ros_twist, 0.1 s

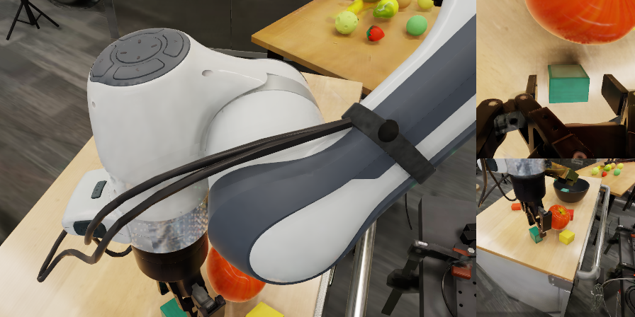R 529 200 43, 0 0 -100, -82 57 0, 65. Camera 389 438 549, 20 -69 -69, -96 -28 0

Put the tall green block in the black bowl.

twist: {linear: {x: 0.000, y: 0.000, z: 0.000}, angular: {x: 0.00, y: 0.00, z: 0.00}}
gripper: {position: 0.065}
